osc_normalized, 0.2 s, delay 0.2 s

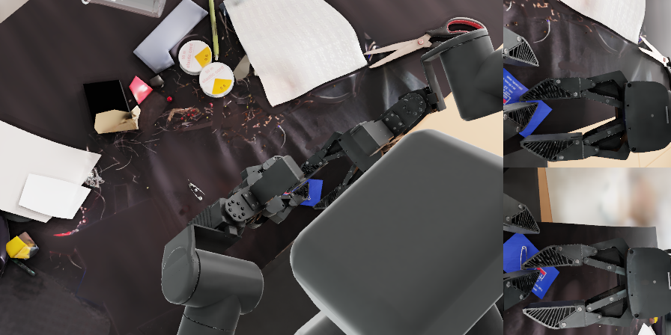R 186 -74 22, -2 83 -56, 100 0 -4, 46. L 222 -68 22, 1 -67 -74, -100 2 -4, 46. Camera 138 91 1028, 14 -11 -98, -60 -80 0

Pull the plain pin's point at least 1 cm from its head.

[-0.010, 0.010, -0.006, 0.000, 0.000, 0.000, 0.16, -0.012, -0.004, -0.005, 0.000, 0.000, 0.000, 0.16]
